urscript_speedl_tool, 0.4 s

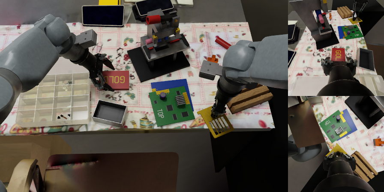R 233 857 393, -2 100 0, 37 1 93, 20. L -109 865 529, 50 87 1, 2 0 -100, 90. Camera 876, 0 88 47, 100 0 0

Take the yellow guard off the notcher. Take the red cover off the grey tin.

speedl(in_tool([-0.001, -0.001, -0.002, 0.00, 0.00, -0.01]), a=5) # right
rq_move(168) # right
speedl(in_tool([-0.001, -0.001, -0.003, 0.00, 0.00, 0.00]), a=5) # left
rq_move(26) # left
